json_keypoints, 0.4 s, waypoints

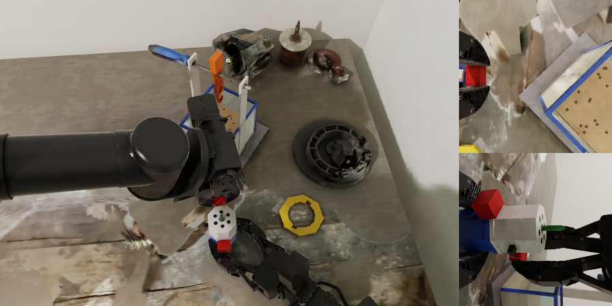R 386 109 33, 53 83 -18, 85 -53 0, 53. L 444 128 81, 12 4 -99, 40 -92 1, 26. Camera 150 59 777, 50 8 -86, 15 -99 0
{"right": {"points": [322.4, 9.6, 54.3, 354.7, 128.8, 32.5, 416.4, 89.8, 32.8]}, "left": {"points": [430.2, 123.0, 200.5, 453.1, 107.1, 81.5, 434.9, 149.0, 81.2]}}

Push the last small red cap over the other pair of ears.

{"right": {"points": [322.4, 9.6, 54.4, 372.1, 117.8, 32.6, 399.0, 100.8, 32.8]}, "left": {"points": [422.2, 119.3, 200.1, 440.8, 114.9, 81.2, 433.1, 133.4, 81.0]}}
